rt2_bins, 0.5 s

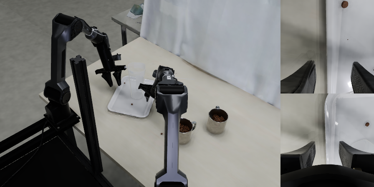R 339 78 42, 8 32 -94, -45 86 25, 41. L 295 289 46, -6 -45 -89, 42 -82 38, 40. Camera -374 -539 967, 52 51 -68, 70 -71 0

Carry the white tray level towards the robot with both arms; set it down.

0 128 128 128 128 127 128 153 128 128 127 128 128 128 154
